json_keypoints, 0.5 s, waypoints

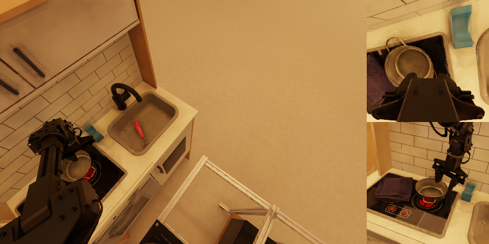R 347 -67 69, 6 13 -99, -21 -97 -14, 35. Camera 10 -137 567, 29 -36 -88, -78 -62 0
{"arm": {"points": [340.0, -82.8, 187.4, 353.0, -40.4, 72.6, 341.7, -93.4, 64.8]}}

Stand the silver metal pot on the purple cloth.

{"arm": {"points": [338.1, -89.7, 172.0, 350.0, -46.6, 57.2, 338.4, -100.3, 49.2]}}
